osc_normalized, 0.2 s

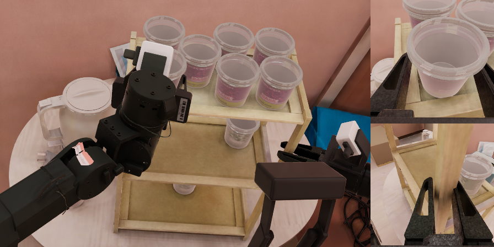R 215 -117 325, 58 80 -13, 81 -59 0, 21. L 278 115 448, 93 -31 -20, -32 -95 0, 67. Camera -250 218 954, 64 -19 -75, -14 -98 13

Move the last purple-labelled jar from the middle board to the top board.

[0.000, 0.000, 0.000, 0.000, 0.000, 0.000, 0.70, -0.119, 0.043, 0.016, 0.000, 0.000, 0.000, -0.35]
